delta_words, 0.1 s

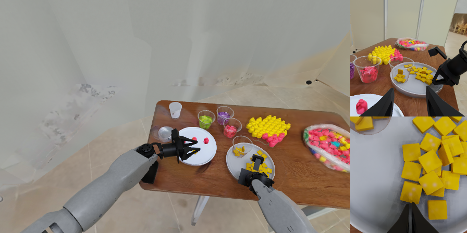R 340 786 313, 20 86 47, 93 -1 -38, 4. L 94 638 390, 99 -1 17, 16 -12 -98, 39. Base. Camera 819, 0 75 66, 100 0 0

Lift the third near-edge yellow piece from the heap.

R left 6 up 1 near 1 tipnear 1 ccw 1 tipleft 1 open 30 L right 4 up 19 near 11 tipaway 3 cw 4 tipright 7 open 1
